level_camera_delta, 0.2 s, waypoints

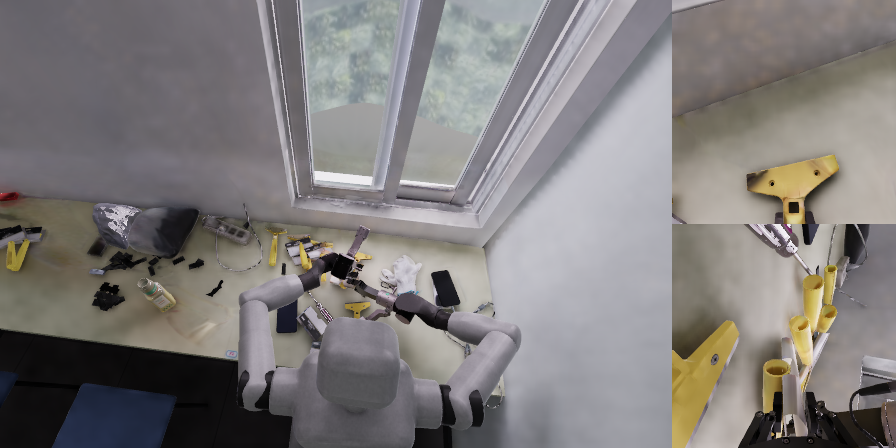R 73 1279 540, -75 37 54, -32 -93 19, 22. L 94 1306 646, 25 84 48, 89 0 -46, 21. Camera 1328, 1 84 54, 100 -1 0

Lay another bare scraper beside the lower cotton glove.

R500499501500500500498 L501500498500500500479
